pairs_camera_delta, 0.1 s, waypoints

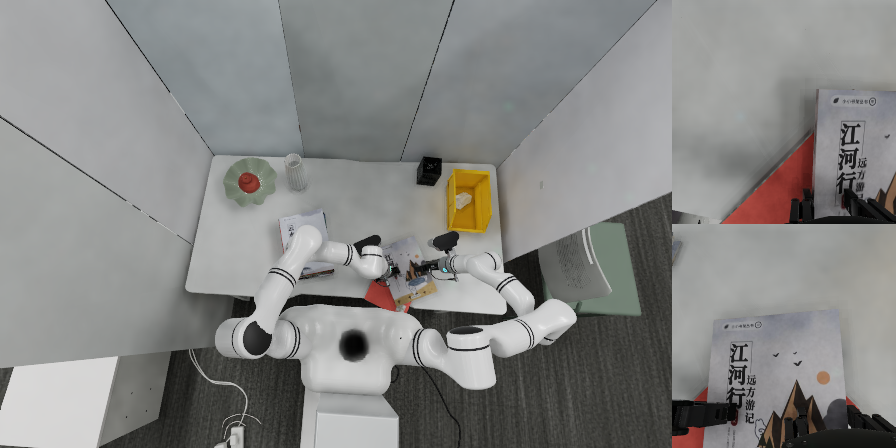R 318 153 1270, -30 14 94, 90 -27 33, 43. L 193 192 1260, 29 29 91, 90 -40 -16, 32. Camera 1310, 0 -30 -95

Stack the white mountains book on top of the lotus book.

R: position x=-21 y=+6 z=-6 rotation rx=-1.2 ry=-2.7 rz=+0.6 grip=-3 | L: position x=+16 y=-6 z=-7 rotation rx=+0.6 ry=+2.6 rz=-0.9 grip=-3
